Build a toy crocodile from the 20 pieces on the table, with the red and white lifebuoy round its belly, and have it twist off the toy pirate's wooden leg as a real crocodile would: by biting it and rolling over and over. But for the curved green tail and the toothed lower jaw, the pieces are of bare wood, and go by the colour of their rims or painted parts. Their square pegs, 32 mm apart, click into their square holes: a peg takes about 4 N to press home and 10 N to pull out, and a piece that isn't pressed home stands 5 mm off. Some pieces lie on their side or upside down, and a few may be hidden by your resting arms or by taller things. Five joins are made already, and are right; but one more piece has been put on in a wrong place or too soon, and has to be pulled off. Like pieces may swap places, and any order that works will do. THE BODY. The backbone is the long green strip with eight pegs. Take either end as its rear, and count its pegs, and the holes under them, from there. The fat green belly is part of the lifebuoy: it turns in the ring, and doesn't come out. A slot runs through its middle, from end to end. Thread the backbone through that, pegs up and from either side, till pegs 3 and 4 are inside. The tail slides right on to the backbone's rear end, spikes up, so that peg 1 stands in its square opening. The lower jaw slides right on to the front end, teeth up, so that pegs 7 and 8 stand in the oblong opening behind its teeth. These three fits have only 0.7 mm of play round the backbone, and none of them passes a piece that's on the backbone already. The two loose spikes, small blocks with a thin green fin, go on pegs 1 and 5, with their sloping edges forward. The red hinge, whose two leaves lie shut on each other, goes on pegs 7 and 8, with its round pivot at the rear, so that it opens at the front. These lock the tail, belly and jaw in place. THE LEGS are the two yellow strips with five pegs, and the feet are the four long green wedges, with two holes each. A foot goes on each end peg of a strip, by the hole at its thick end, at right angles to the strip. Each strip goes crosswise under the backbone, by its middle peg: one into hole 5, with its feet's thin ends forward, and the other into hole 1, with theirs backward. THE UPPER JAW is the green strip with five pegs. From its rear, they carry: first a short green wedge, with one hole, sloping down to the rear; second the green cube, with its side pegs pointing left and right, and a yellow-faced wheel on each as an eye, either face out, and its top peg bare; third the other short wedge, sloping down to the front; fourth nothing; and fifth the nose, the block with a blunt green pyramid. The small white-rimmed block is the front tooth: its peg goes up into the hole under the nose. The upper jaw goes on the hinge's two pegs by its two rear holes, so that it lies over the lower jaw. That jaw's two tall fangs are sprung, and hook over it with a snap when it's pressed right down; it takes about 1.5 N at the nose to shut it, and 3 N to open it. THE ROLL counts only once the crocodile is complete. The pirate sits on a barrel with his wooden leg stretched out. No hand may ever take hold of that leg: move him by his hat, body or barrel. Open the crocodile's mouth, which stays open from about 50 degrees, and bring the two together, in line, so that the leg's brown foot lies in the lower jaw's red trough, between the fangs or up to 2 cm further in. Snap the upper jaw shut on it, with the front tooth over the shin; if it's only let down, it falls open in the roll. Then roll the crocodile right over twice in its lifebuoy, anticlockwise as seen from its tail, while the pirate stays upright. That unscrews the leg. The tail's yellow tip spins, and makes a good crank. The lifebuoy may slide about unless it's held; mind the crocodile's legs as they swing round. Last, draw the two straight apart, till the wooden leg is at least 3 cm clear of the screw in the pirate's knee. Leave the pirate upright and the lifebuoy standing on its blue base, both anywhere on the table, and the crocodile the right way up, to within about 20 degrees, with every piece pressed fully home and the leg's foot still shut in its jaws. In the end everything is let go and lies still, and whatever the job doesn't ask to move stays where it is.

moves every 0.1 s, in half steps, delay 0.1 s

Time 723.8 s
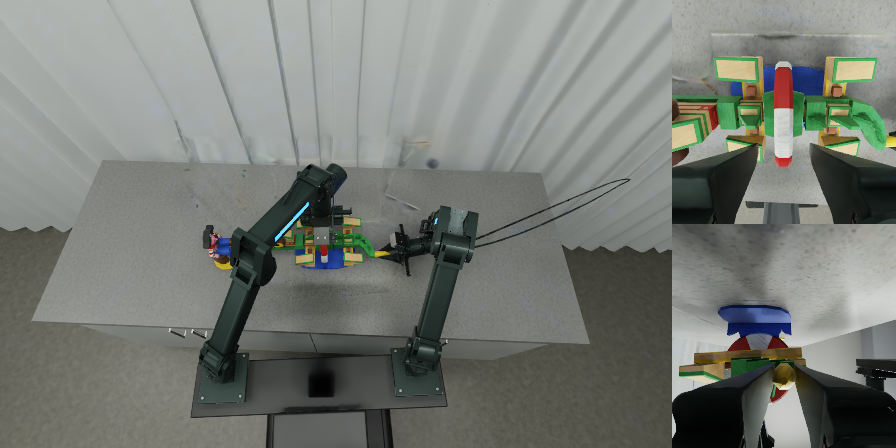C562 R531763361409542497504500400018 L487735373500600500600500503047

hold
hold
L500512500
L500524500
L500530500
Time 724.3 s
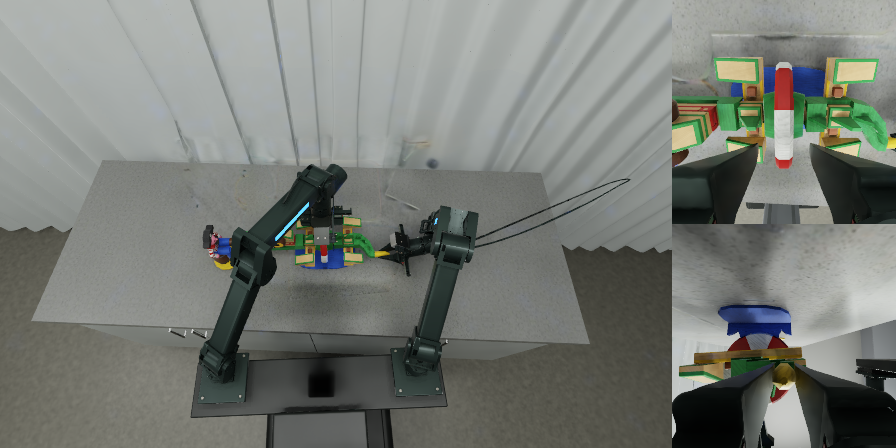C562 R531763361409542497504500400018 L486737373499600499600501503047

L500526502
L502520504
L502512504
L502512502
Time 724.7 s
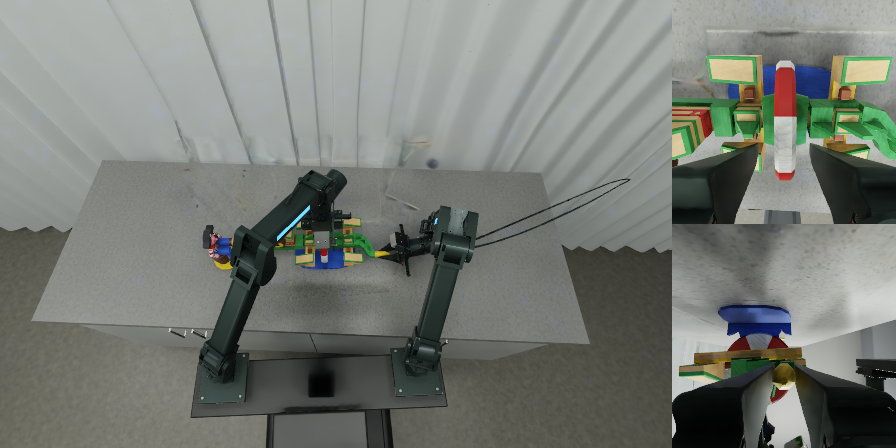C562 R531763361409542497504500400018 L486742373499600499600501503047

L500514500
L500512502
L500506502
L500504502
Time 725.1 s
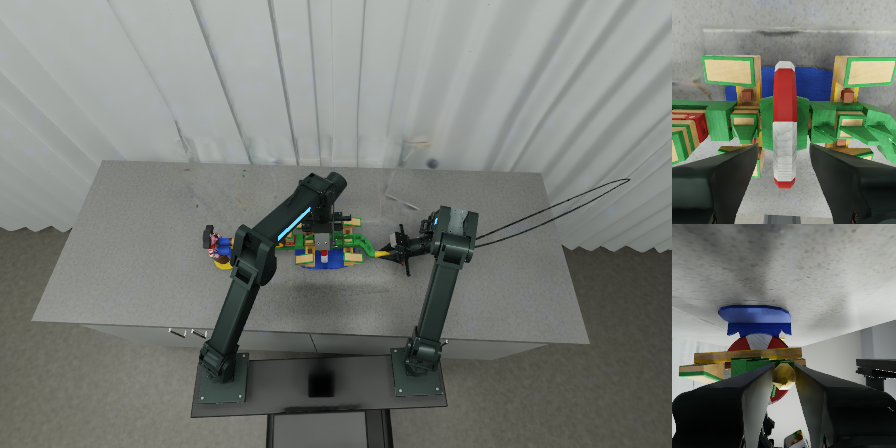C562 R531763361409542497504500400018 L486744373499600499600501503047

L500504500
L502500502502500498460
L500498500502500498460
L502496502502500498473
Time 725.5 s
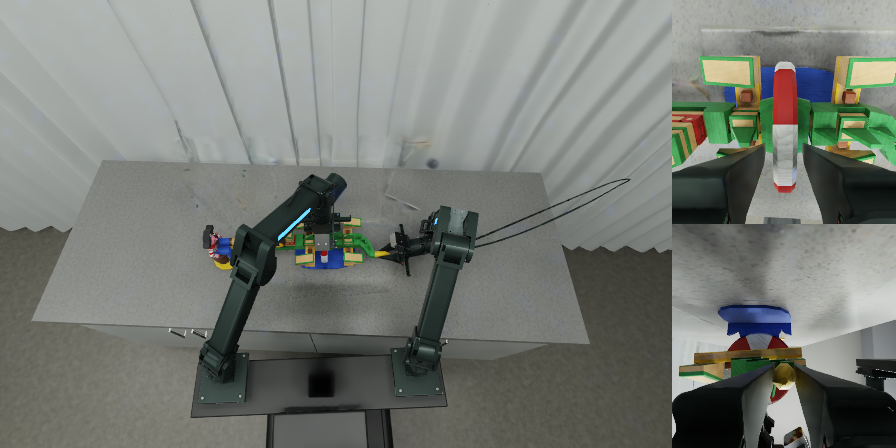C562 R531763361409542497504500400018 L486745373500600500600500503027

L500496500500500500487
L500496500500500500487
L500496500500500500487
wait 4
R500506502 L498502498
R500514506 L496506496498500502490
